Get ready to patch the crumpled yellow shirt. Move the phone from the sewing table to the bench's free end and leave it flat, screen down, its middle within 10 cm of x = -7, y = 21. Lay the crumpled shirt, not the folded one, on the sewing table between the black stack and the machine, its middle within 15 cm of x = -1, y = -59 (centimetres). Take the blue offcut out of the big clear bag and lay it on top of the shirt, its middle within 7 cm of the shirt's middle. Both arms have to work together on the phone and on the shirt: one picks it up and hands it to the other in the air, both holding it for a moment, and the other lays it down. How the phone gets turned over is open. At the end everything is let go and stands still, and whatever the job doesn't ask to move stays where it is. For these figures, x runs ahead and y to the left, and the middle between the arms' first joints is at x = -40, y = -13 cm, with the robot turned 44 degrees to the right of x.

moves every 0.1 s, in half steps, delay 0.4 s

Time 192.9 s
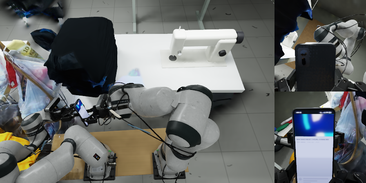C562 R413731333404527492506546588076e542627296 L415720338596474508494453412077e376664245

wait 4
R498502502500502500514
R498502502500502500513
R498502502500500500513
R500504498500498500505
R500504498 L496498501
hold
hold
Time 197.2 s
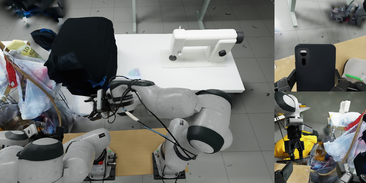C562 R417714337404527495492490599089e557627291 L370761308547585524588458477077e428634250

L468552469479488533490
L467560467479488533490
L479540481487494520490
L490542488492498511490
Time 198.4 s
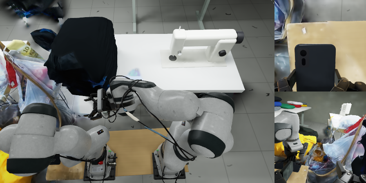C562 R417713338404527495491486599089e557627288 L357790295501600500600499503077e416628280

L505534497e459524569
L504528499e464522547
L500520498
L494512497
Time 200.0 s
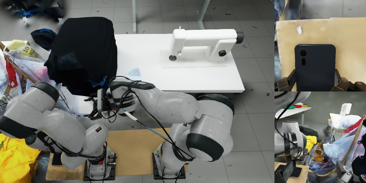C562 R417713338404527495491486599089e556627286 L357801295501600501600499502077e401635304

L500500498498500500512
L500500500500498500513
L500500502500500500506
hold
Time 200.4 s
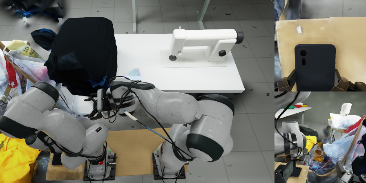C562 R417713338404527495491486599089e556627286 L357801295501600501600499502077e401635304

hold
hold
hold
hold
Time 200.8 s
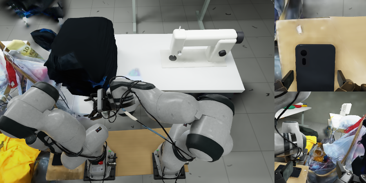C562 R417713338404527495491486599089e556627286 L357801295501600500600499502089e401635304

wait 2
L497456495502500502500
L496414487501502504500
L504418501e608450302
L496416475506510511500e618464288
L481406453506520525500e638478291
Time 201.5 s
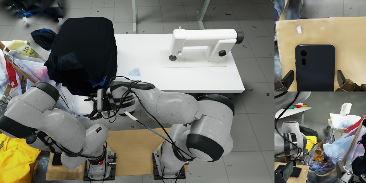C562 R417713338404527495491486599089e556627286 L356801294500600499600500502089e402634303

L472400435509526536500e651488299
L463396415511532546500e659498310
L454402406512536552500e645508334
L446412405514538555500e625518358
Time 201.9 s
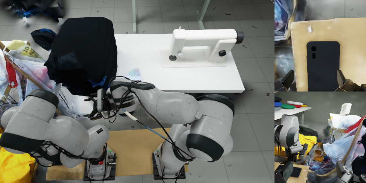C562 R417713338404527495491486599089e556627286 L352793294498600501600502500089e411629290

L463438427510528542500e591520399
L469468441509522534500e542522424
L457490461506524527500
L437500452508524530500
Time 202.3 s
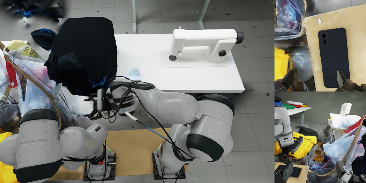C562 R417713338404527495491486599089e556627286 L345781285481598508597520487089e423628270

L444510445508522530500
L465512464507514519500e491544418
L463522466505514519500e483554416
L458522469503516519500
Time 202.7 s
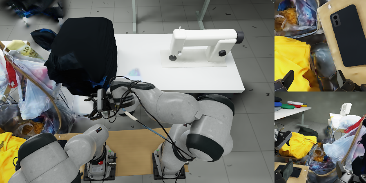C562 R417713338404527495491486599089e556627286 L336774273460590519586544473089e432633253

L458524469505514519500
L479514481504508511500
L485510481503506509500
L482508487501508508500
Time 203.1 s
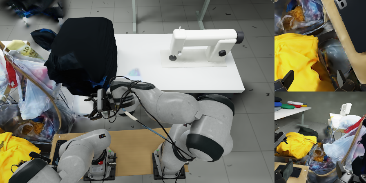C562 R417713338404527495491486599089e556627286 L328776266450582527575557466089e430642237

L478512482503508509500
L484512485503506509500
L488508486501504506500
L490506488499504506500
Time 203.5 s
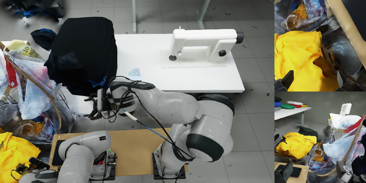C562 R417713338404527495491486599089e556627286 L323779263445577533567564463089e430652225

L487506490499504504500
L488506488501504504500
L490506488501504506500e522540475
L495502491
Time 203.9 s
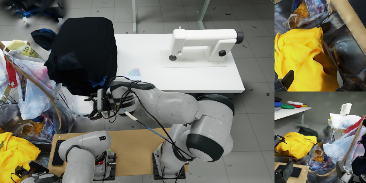C562 R417713338404527495491486599089e556627286 L320781261442573537562568462089e433661218

L499502494
hold
hold
L499498494
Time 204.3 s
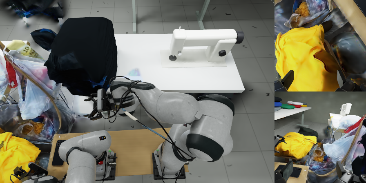C562 R417713338404527495491486599089e556627286 L318782259441571539559571461089e435666215

L501498494
hold
hold
hold
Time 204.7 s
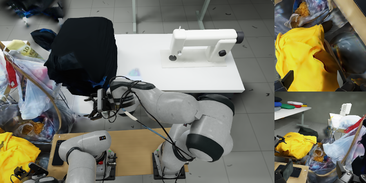C562 R417713338404527495491486599089e556627286 L318782259441571539558571461089e435667214

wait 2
L496506501
L493510503
L491510503
L490510502
L492512501500500498500
L491510503
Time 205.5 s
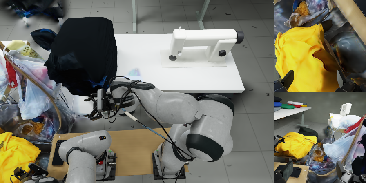C562 R417713338404527495491486599089e556627286 L318783259441571539559571460089e435667214

L490510502
L491512503
L491512503
L491510505
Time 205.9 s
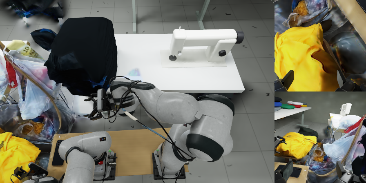C562 R417713338404527495491486599089e556627286 L316784260441571539559570460089e431667214

L489512504
L491510503
L491512503
L494512501
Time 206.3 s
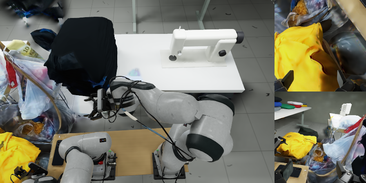C562 R417713338404527495491486599089e556627286 L315786260442571539559570460089e428668214

L496512501
L493512503
L496514501
L496514499
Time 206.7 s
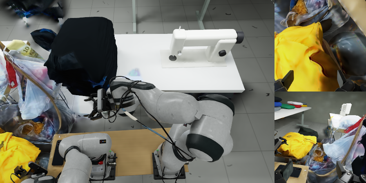C562 R417713338404527495491486599089e556627286 L314788261442571539559570460089e424668214

L498514500
L498514500
L498514500
L496514501
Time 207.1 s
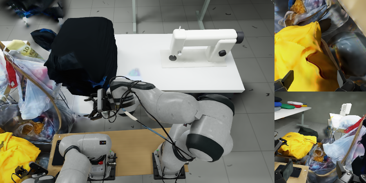C562 R417713338404527495491486599089e556627286 L313791261442571539559570460089e421669214

L496514499
L498514500
L498508500
L500506500
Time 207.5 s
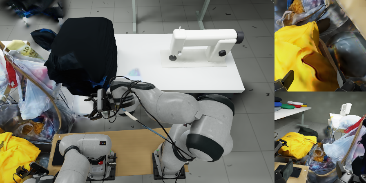C562 R417713338404527495491486599089e556627286 L313793261442571539559570460089e419671214

L500500500
hold
hold
hold
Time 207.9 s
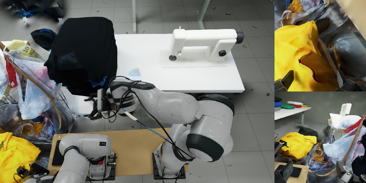C562 R417713338404527495491486599089e556627286 L313794261441571539559570460089e418672213

hold
L509502495
L518504491
L524504488
L524506490
L522508491
L520508491
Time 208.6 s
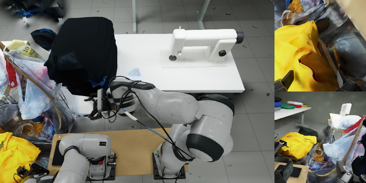C562 R417713338404527495491486599089e556627286 L314794261441571539559570460089e419672213

L520510491
L518510491
L515512492
L515510492
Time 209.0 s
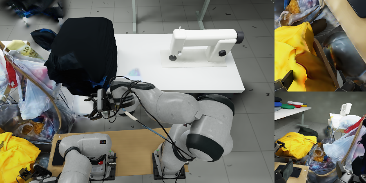C562 R417713338404527495491486599089e556627286 L318795258441571539559570461089e424673212

L517510493
L517508493
L513506496
L506504499
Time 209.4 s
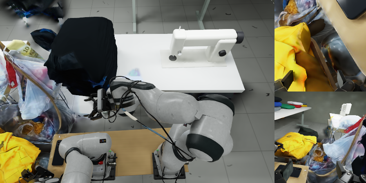C562 R417713338404527495491486599089e556627286 L321796257441571539559571461089e429674211

L500506502
L500508502
L498510502
L500500500
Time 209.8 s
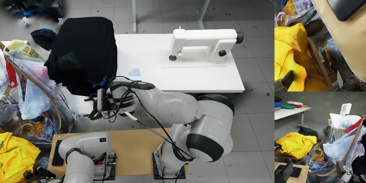C562 R417713338404527495491486599089e556627286 L323797255441571539559570461089e432675210

L500500500
hold
hold
hold
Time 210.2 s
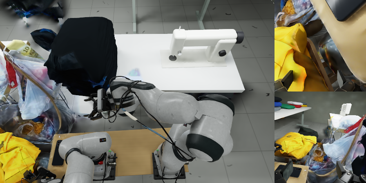C562 R417713338404527495491486599089e556627286 L323798255441571539559570460089e432676210

hold
hold
hold
hold
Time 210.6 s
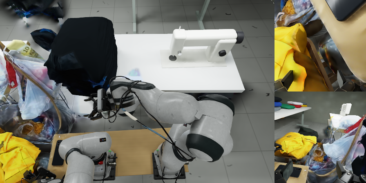C562 R417713338404527495491486599089e556627286 L324797255441571539559570460089e432676210

hold
hold
hold
hold
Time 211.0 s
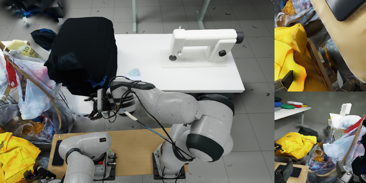C562 R417713338404527495491486599089e556627286 L324798255441571539559570460089e432676210

L498496502
L495490503
L493488505
L493486505
L493486503
L493486503
L493488503
L493488505
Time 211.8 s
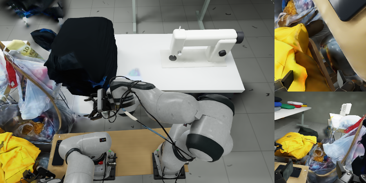C562 R417713338404527495491486599089e556627286 L323796256441571539559571460089e432675210

L493490505
L493490505
L491490505
L491492505
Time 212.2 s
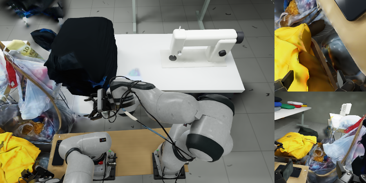C562 R417713338404527495491486599089e556627286 L321794257441571539559571460089e431674211

L489492506
L489492506
L489494504
L489494504
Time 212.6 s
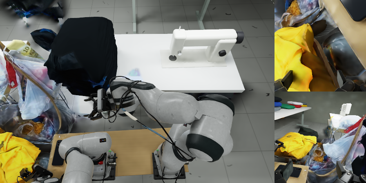C562 R417713338404527495491486599089e556627286 L320793258441571539559570460089e429672211

L487494504
L489494504
L489498504
L489504504
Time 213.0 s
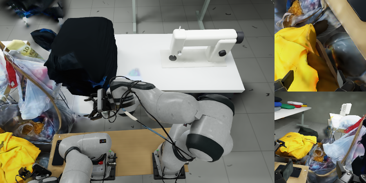C562 R417713338404527495491486599089e556627286 L318792259441571539559570460089e426671212

L491504503
L496506499
L501510496
L501512496
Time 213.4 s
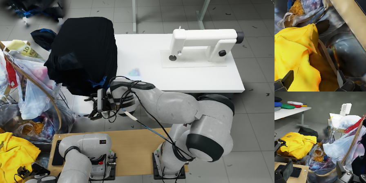C562 R417713338404527495491486599089e556627286 L316792261442571539559570460089e423670213

L498514498
L498516498
L499516496
L500500500
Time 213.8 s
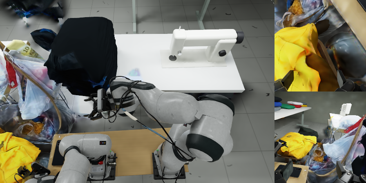C562 R417713338404527495491486599089e556627286 L315793261441571539559570460089e421671213

L500500500
hold
hold
hold
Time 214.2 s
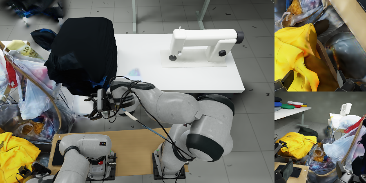C562 R417713338404527495491486599089e556627286 L315795262441570539558571461089e419672213

hold
hold
L507502495e513508494
L513508492e520512491
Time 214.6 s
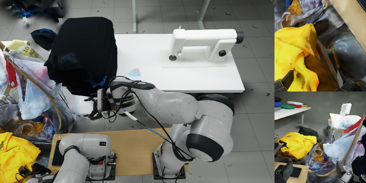C562 R417713338404527495491486599089e556627286 L315795262441571539559571461089e418671213

L522512489
L524514488
L524512490
L520510491
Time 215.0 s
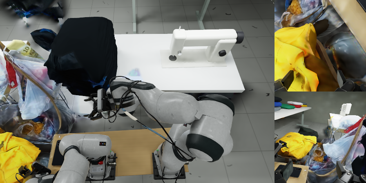C562 R417713338404527495491486599089e556627286 L316795261441571539559570460089e419671213

L520510491
L520510491
L522512491
L520512491
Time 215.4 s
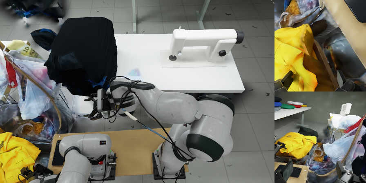C562 R417713338404527495491486599089e556627286 L319796260441571539559571461089e423673212

L515510492
L511508494
L509506495
L507506495
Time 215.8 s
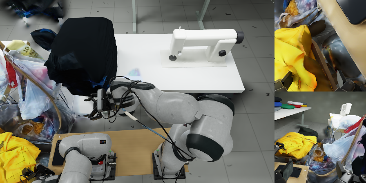C562 R417713338404527495491486599089e556627286 L321796259441570539558571461089e425673211

L500500500500500500500
hold
hold
hold
